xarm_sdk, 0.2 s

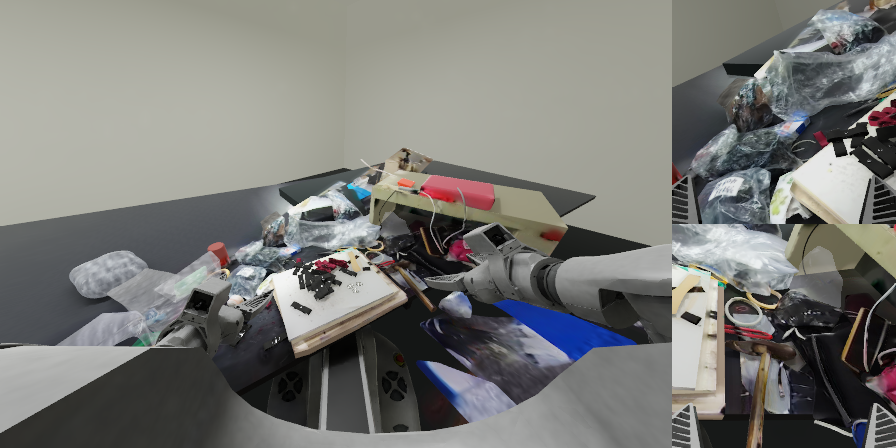R 119 -272 222, 77 0 -64, 30 -88 35, 119. L 107 257 179, 93 -1 -37, -13 -95 -30, 119. Base. Camera -241 24 573, 86 0 -51, 0 -100 0
right.set_servo_cartesian([118.7, -272.5, 222.1, 151.1, -42.7, 39.5])
right.set_gripper_position(843)
left.set_servo_cartesian([106.8, 257.2, 178.7, -141.2, -61.5, -43.1])
left.set_gripper_position(843)
base.move(0.0, 0.0, 0.0)

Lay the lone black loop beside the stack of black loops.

right.set_servo_cartesian([118.8, -272.5, 221.9, 151.1, -42.7, 39.4])
left.set_servo_cartesian([106.9, 257.2, 178.8, -141.2, -61.5, -43.1])
base.move(10.0, -0.2, -0.6)
